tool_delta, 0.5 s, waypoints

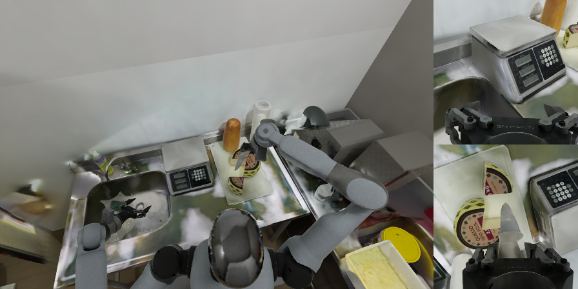R 134 847 626, -18 90 39, -98 -22 4, 42. L -411 1017 431, 35 57 74, 91 -2 -41, 102. Camera 1232, -2 78 63, 100 2 0

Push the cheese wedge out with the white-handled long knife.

R499440520469513551458
